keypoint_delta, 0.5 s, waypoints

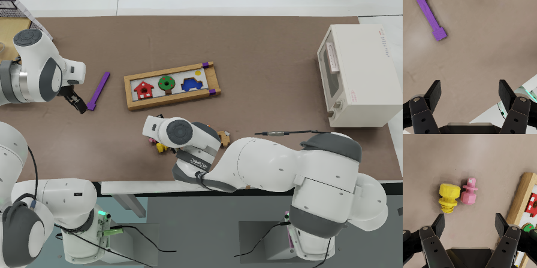R -140 1119 508, -23 90 37, -46 -44 77, 75. L -431 992 564, 0 100 1, 73 1 -68, 78. Camera 1200, 0 91 42, 100 0 0

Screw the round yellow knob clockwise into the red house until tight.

R502503482503502482521508505 L500500500496500503503500497
